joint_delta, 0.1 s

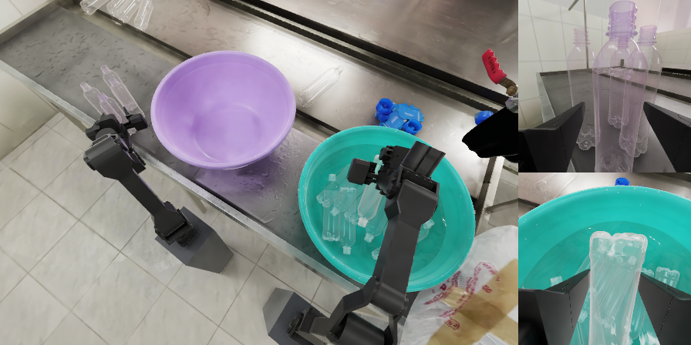R joints 6 97 89 -44 -6 -11, 445 -166 218, 60 17 -78, 32 -95 4, 49. L joints 76 120 39 80 18 -1, 173 684 116, 54 84 0, 84 -54 1, 69. Camera 21 -53 840, 34 23 -91, 59 -81 1

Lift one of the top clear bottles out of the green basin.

R503498500503499503495 L500500500500500500501
